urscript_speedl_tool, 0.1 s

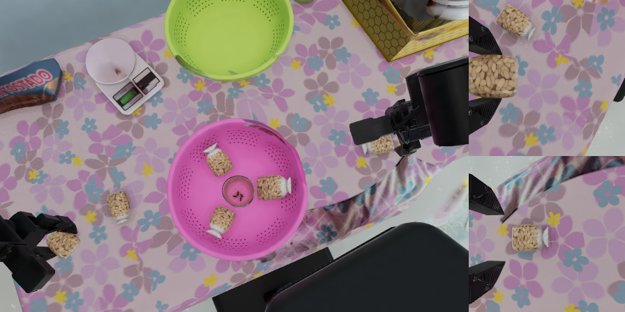R 397 824 204, 23 97 6, -23 0 97, 65. L -398 816 -50, 13 98 -11, -64 0 -77, 58. Camera 951, 0 98 18, 100 0 0

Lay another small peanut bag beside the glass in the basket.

speedl(in_tool([0.000, 0.000, 0.000, 0.00, 0.00, 0.00]), a=5) # right
rq_move(93) # right
speedl(in_tool([-0.011, -0.061, -0.011, -0.12, -0.05, 0.26]), a=5) # left
rq_move(148) # left
